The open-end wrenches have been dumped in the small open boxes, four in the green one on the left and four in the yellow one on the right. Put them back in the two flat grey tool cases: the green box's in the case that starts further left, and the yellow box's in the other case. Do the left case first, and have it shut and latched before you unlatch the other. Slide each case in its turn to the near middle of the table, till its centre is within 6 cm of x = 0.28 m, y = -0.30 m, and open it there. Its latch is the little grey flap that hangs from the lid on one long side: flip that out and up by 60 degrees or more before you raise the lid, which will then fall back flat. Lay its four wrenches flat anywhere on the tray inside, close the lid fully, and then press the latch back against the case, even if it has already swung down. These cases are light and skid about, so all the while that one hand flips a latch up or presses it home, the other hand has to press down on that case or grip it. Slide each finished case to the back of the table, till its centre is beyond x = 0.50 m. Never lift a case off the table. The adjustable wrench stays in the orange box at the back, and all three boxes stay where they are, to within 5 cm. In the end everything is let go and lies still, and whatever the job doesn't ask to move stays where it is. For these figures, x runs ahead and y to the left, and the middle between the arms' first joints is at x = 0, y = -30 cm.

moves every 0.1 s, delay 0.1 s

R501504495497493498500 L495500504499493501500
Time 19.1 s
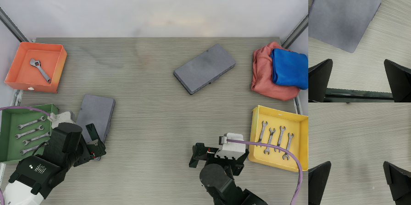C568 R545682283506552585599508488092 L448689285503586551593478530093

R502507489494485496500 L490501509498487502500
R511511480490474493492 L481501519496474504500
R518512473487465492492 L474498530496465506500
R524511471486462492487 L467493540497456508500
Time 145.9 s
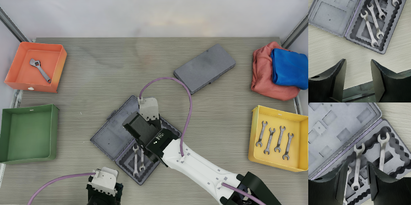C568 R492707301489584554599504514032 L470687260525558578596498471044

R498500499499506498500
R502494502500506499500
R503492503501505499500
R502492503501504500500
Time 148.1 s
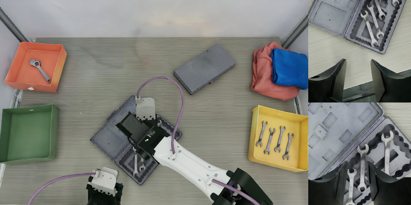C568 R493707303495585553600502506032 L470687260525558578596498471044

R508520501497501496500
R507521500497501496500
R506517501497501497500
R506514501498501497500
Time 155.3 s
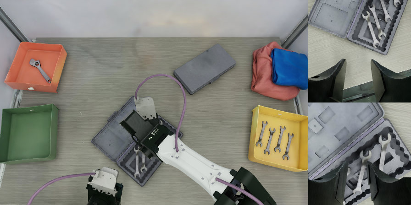C568 R490704305485585551596500528037 L470687260525558578596498471044

R423479534512456508511
R430488529511458506516
R434485527511461507509
R446477524511470508510
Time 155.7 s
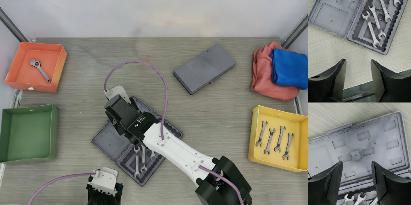C568 R471707314464582545579501562055 L470687260525558578596498471044

R455470521510478509500
R472470512508486508500
R483473506505492506500
R490477503504495505500
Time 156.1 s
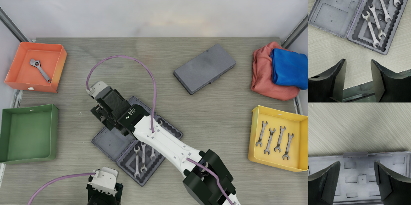C568 R462705319453578542567500574059 L470687260525558578596498471044

R492477504504497505500
R491477505504498506500
R491477505504499506500
R492477505504499506500
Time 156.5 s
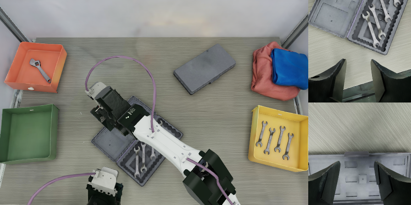C568 R462705319453578541565500576059 L470687260525558578596498471044

R493479505504500505500
R494482504503500504500
R495483504503500504500
R496485503503500503500
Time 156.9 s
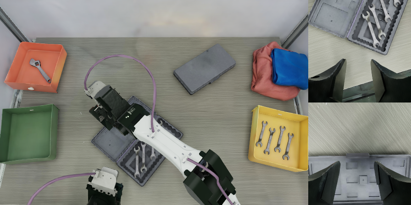C568 R460703320451576542565501576059 L470687260525558578596498471044

R498490502
R500491500
R501492500
R500492500
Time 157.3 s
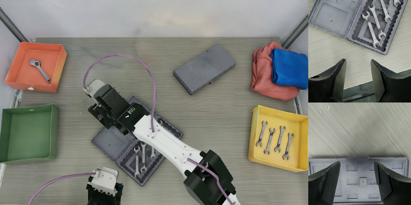C568 R460702320450575543565501576059 L470687260525558578596498471044

R501494500
R501498500
R501502500
R501504499
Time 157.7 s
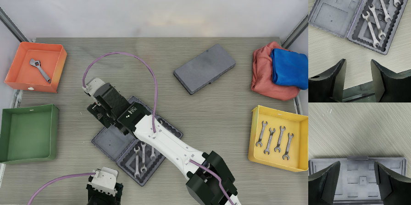C568 R460699320449574543565500576059 L470687260525558578596498471044

R501505500
R501505500
R501504500
R501504499
R501504499
R501504500
R501504500
R498511501500499500500
R495518502
R495529502
R496541501
R500548499498499498500
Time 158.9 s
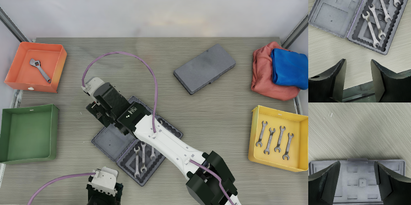C568 R458699321447572545565500576059 L470687260525558578596498471044

R503550497496499497500
R503542498496499497500
R501534498497499497500
R501529497497499498500
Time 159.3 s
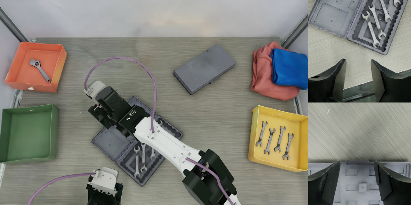C568 R459704321447572545565500576059 L470687260525558578596498471044

R502528497497499497500
R502529496496499497495
R503529496496499497495
R503527496496500497495
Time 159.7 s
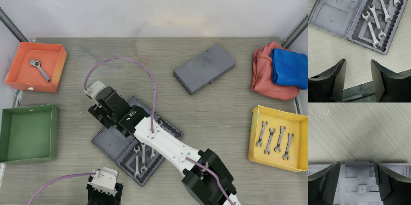C568 R458706321447572545564500577055 L470687260525558578596498471044

R503521496497500498495
R501509498498500499495
R499498500500500501495
R499496500500500501495
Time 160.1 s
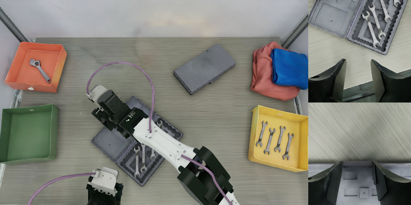C568 R459712320449575542564500577050 L470687260525558578596498471044

R499496500500500500495
R500497501500500500495
R500497501500501500495
R500497501500500500495
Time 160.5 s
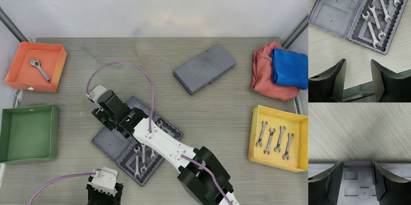C568 R459712320448575542564501577048 L470687260525558578596498471044

R501491500500500500508
R502484499
R505467497501500501500
R508451494502500502500
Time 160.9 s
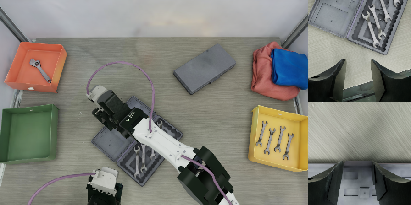C568 R459712320448575542564501577048 L470687260525558578596498471044

R517429487503500504500
R525409481505500506500
R536401473506500508500
R542404469507500508500
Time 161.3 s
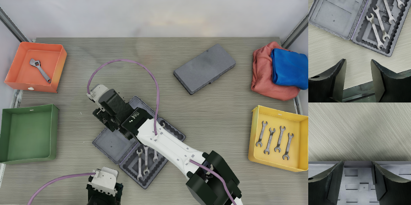C568 R464698315447574543563501577048 L470687260525558578596498471044

R551425463507500508500
R555443459506500508500
R559463456507500509500
R561477455507500509500
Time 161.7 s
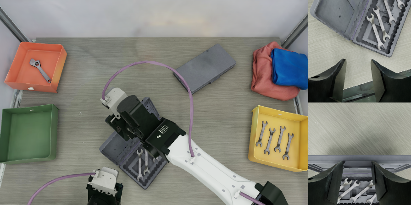C568 R481680301444569546564501577048 L470687260525558578596498471044

R558495458507500509500
R553508462507500509500
R545522468508500510500
R540532472509500510500
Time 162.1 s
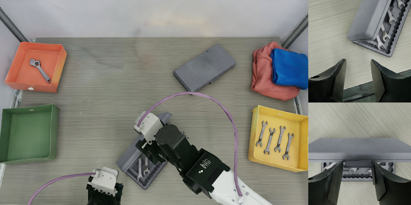C568 R501685285441565548564501577048 L470687260525558578596498471044

R530538479508500509500
R522540486507500508500
R513532493505500507500
R508524497504500506500
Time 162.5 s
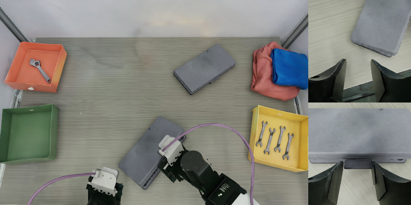C568 R512702276440563549564501577048 L470687260525558578596498471044

R501508502504500505500 L511502507501501498500
R498501503504500504500 L522504513502502497500
R497497504503500503514 L536513525502503496500
R498496504503500503514 L547521533501504497500
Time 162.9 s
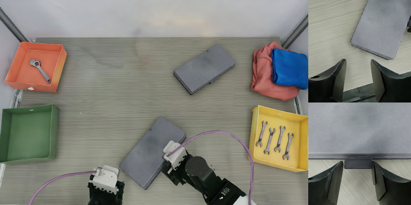C568 R513704276439561550564501577050 L473688263525557578596497472044

R500496502502500503511 L542523531501503498500
R503498499 L535518525501503498500
R506498496 L526501515502503495500
R507497495 L521490510503503493500
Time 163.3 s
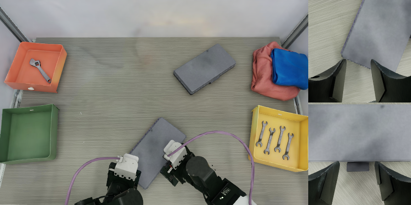C568 R513704276438560551564501577061 L481700269521561576596503471044

R505495496 L515487507503502494500
R504496497 L512489504502502495500
R504501496 L511495504502502495500
R504503496 L512498505503502495500
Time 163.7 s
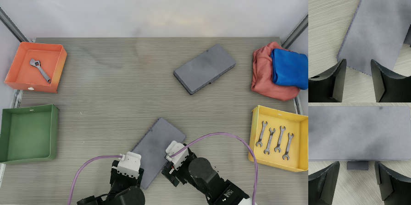C568 R513702276437558552564501577061 L483698270523559577596500471044

R504503496 L510508504502502495500
R504503496 L506520502501501497500
R504502496 L501525499
R502500498 L497526497
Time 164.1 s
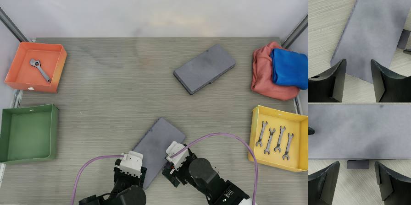C568 R514703275437558551564501577061 L485701271526557578595497470044

L498519497500501500500
L499516497
L499514497
L497514496500501501500
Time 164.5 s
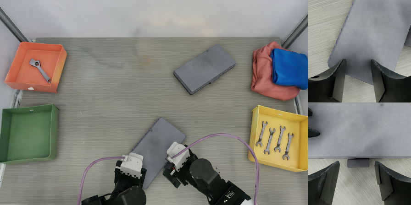C568 R514703275437558551564501577061 L485705271526557578595497470044

L496512495
L495513494498501503500
L493513494498501503500
L493513494498501503500
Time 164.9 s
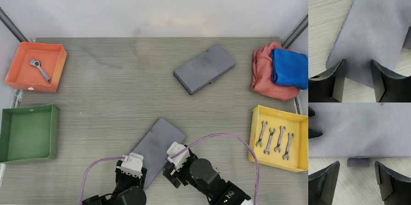C568 R514703275437559551564501577061 L486705272527556579595496470044

L493513493498501503500
L493513493498501503500
L493513493497501504500
L492513494497501504500
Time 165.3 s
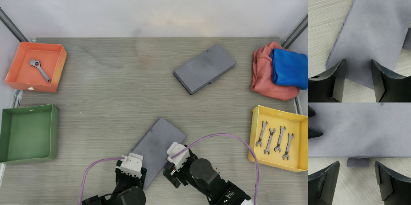C568 R514703275437559551564501577061 L486705272527554579595495471044

L492513493497501505500
L492513493497501505500
L492512493497501505500
L492512494496501505500
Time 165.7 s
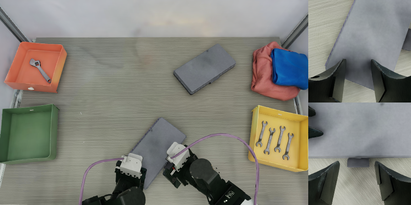C568 R514703275437559551564501577061 L486705272527554580596495471044

L491512494496501505500
L491512494496501505500
R499500501501500500495 L492512493496501505500
R499500501502500501495 L492512493496501505500
R499501501502500502481 L492512493496501505500
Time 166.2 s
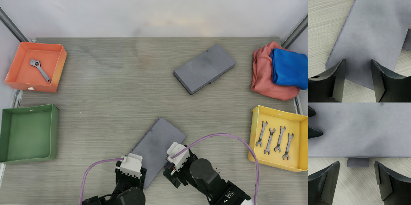C568 R514703275437559551564501577057 L486705272527553580596495471044

R499502501503500503485 L492512494496501505500
R500505500503500503475 L491512494496501505500
R501508498502499502485 L492512494496501505500
R501506499502500502483 L492512494496501505500
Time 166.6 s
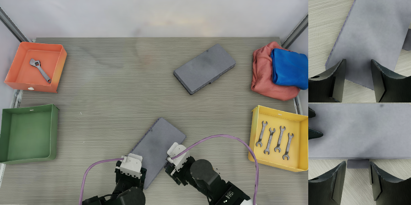C568 R514704275436557552564501577028 L486705272527553580596495471044

R500503499502499502493 L492512493496501505500
R499504500502499502495 L492512494496501505500
R498506501502500502500 L492512494496501505500
R499514501503500502500 L492512494496501505500
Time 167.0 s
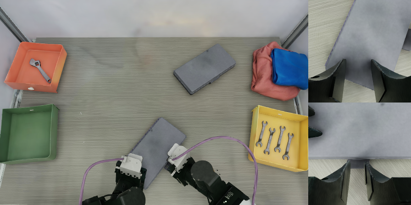C568 R514705275435556552563501577022 L486705272527553580596495471044

R499520501503500503500 L492512493496501505500
R500525500502500502500 L492512493496501505500
R499525501 L492512494496501505500
R496518503501500501500 L492512494496501505500
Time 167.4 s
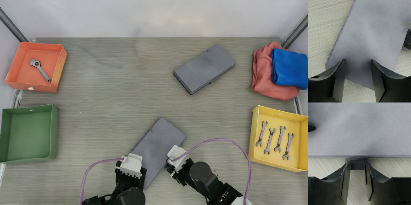C568 R514713275436556552564501577022 L486705272527553580596495471044

R493511504 L492512494496501505500
R490500507 L492512494496501505500
R491499506 L492512494496501505500
R493499505 L492512494496501505500
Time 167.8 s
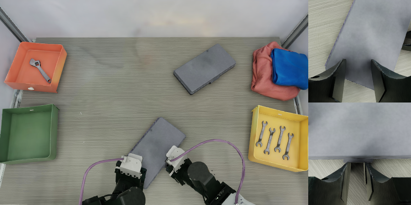C568 R513716276435555552563501577022 L486705272527553580596495471044

R495499504 L493512493496501505500
R496500502 L494511493496502504500
R497500502 L494511493496502504500
R500499500500500499500 L494511493496502504500
R503499497 L494511493496502504500
R507499494499500499506 L494512493496501504500
R511499491499500499506 L493512493496501504500
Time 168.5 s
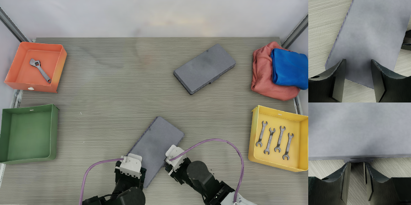C568 R513716276435555553563501577023 L486705273527553580596495471044

R511499490499500499525 L493511493496501504500
R510499490500500499521 L494511493495502504500
R508500492499500499535 L494511493496502504500
R507501493499500499521 L494512493496502504500
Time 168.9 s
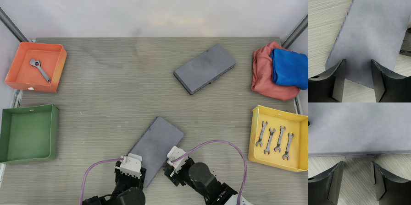C568 R514715275435555553563501577053 L486705273527553580596495471044

R506501494499500499533 L494512493496502504500
R506501494500500499519 L494511493496501504500
R506501494500500499520 L493511493495501504500
R505500495500500500508 L494511493495501504500
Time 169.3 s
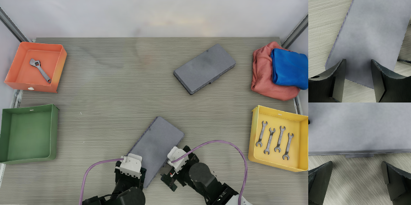C568 R514715275435556552563501577087 L486705273527553581596496471044

R504500496500500500505 L494511493495501504500
R502500498 L494511493495501504500
L494511493496501504500
L494511493496501504500
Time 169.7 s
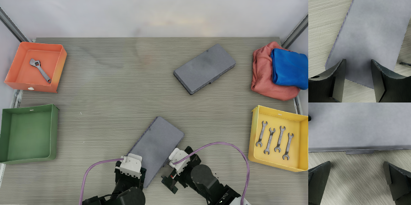C568 R515715274435555552563501577092 L486705273527553581596496471044

L494511493496501504500
L493511493495501504500
L493512493495501504500
L494512493495501504500
L494511493495501504500
L494511493495502504500
L494511493495501504500
L494511493495502504500
L494511492495502504500
L491508492495501506500
L488505490494501508500
L480493481494501508500
L472482472493501510500
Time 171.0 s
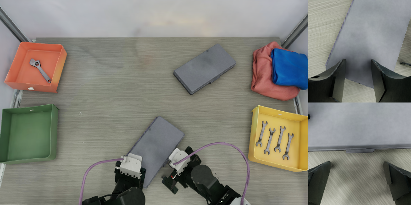C568 R515715274435556552563501577092 L484705272526555580596497471044

R498499501 L459469464493504509500
R496499503500499500500 L454458465495506505500
R491499507 L445454487496510501512
R487498512 L438460505495513500512
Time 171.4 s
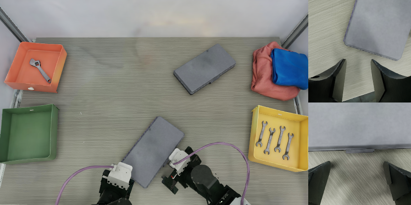C568 R515715274435556552563501577092 L471697261527563573593501464047

R473498522500505500500 L429471522495511502523
R460497532500511500500 L429478526496512504516
R447497540500514500500 L447482520497512504517
R441498542500515500500 L465478517501511502507
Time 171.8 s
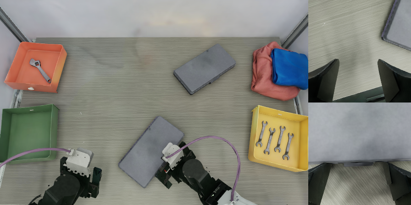C568 R507716280439557554566501575092 L443694270520571567596500472072

R440497548500516500500 L492471514507512499505
R442497550500516500500 L506467515510512498500
R445500550500516499500 L510468515512509497500
R447500551500515499500 L508469516512506497500
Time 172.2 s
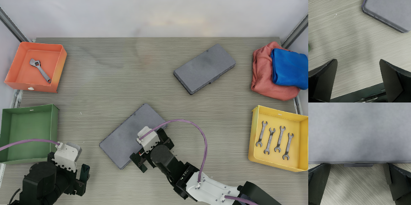C568 R488716295446558561575500566092 L440694269525575562593499464076

R448501551500515499500 L506469517512503497500
R450501552500515499500 L505469517512502498500
R452502553499515499500 L503471516512501498500
R454503552499514498500 L502479513509500498500
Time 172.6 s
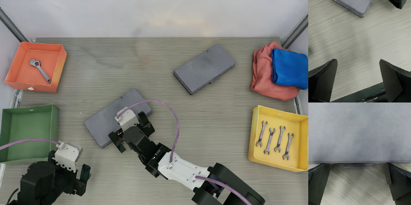C568 R472716312453557567582499557092 L441689271527571565592500461076

R456504552499513498500 L501488509506500499500
R458504553499512498500 L501495506503500499500
R465504548499510498500 L500498503
R472504543499508498500
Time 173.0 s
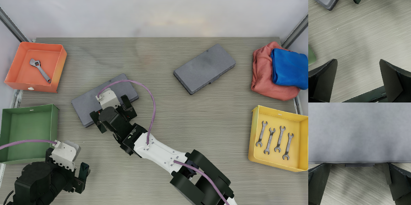C568 R455715329459556572587500550092 L442686273529567568592500461076

R482503532499506499500
R488502526500505500500
R498503517500505499500
R503503512500504499500
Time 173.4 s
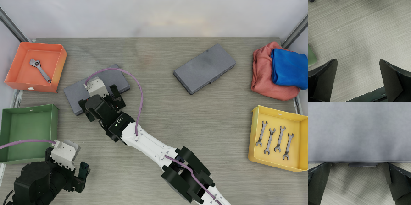C568 R448715336460556573588500548092 L442686273529567569592500461076

R506503509500504499500
R505502508500504500500
R504501508500504500500
R504501507501504500500
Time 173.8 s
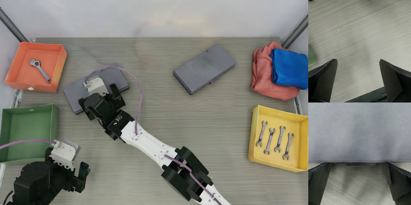C568 R449715337461557572588500548092 L442686273529567569592500461076

R503502507501503500500
R504502506501503500500
R502501505
R502500504
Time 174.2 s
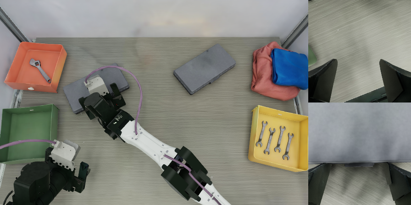C568 R449716338463557573589499546092 L442686273529567569592500461076

R501498502
R500498502
hold
R500498501
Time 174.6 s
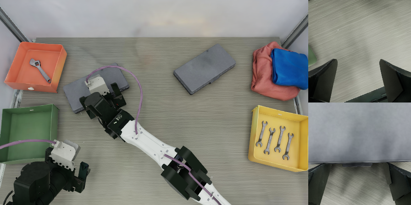C568 R450716339464557574589499545092 L442686273529567569592500461076

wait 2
R501496496 L507499505501507499500
R503493492501500502500 L513498509502515498500
R509478481 L522496520504528497491
R515462469500499500500 L529494528506538496491
R526443468500497499500 L534490535507546495486
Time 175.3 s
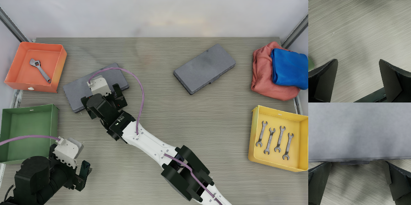C568 R453716336465557575590499543092 L444689276540569561585497447068

R529424474502495502500 L538487538509550493492
R547426491504493504500 L539485537510552491487
R561435505505491506500 L538486534510552490492
R578457517505490505500 L536485531510550490488
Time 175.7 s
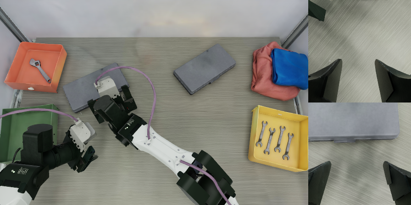C568 R467699331464556574590499545092 L453689289565566537555493417054

R586475522504490503500 L534487526507548490493
R584486519503488502495 L527491517504537492493
R576488512503485502495 L521493508501528494500
R570485509504483504491 L515494494499518495500
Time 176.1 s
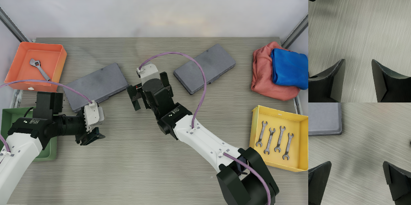C568 R501698341466557575591499542088 L460688302578561515521497402046

R569481509505483504495 L512493488498512495500
R570481510506483504492 L509495485497507496500
R571483510506483504495 L508496485496505496500
R570490509506483503494 L508496487495504496500
